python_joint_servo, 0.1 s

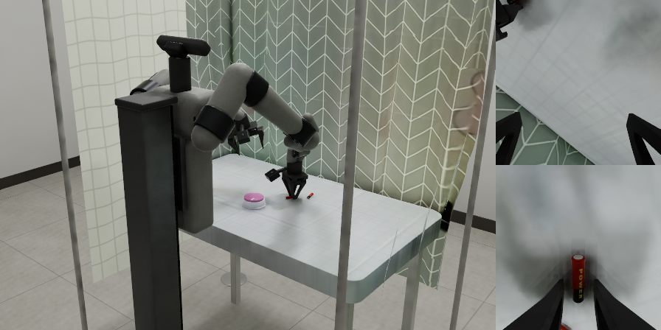R joints -47 13 -58 -60 -46 -25 -69, 496 -35 15, -1 0 -100, 47 88 0, 26. L joints -15 54 -18 -132 -40 -12 -83, 455 136 169, 28 -16 -95, -60 75 -30, 89. Camera -1063 -1126 824, 72 60 -34, 64 -77 0
right.servo_j([-0.822, 0.223, -1.009, -1.049, -0.803, -0.435, -1.207])
right.gripper.move(0.026)
left.servo_j([-0.263, 0.948, -0.311, -2.300, -0.705, -0.205, -1.447])
left.gripper.move(0.089)

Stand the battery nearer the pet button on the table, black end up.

right.servo_j([-0.820, 0.219, -1.008, -1.044, -0.806, -0.435, -1.206])
right.gripper.move(0.006)
